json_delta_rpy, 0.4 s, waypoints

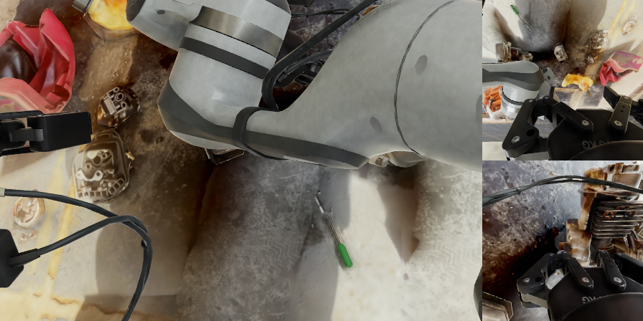R 529 131 80, 5 -51 -86, -42 -79 45, 41. L 349 364 402, 46 2 -89, -1 100 1, 88. Camera 153 19 855, 31 29 -90, 8 -96 -28

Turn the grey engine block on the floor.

{"right": {"position": {"x": -1.0, "y": -0.8, "z": 4.3}, "rotation": {"roll": -0.3, "pitch": 0.2, "yaw": 0.2}, "grip": 0.01}}
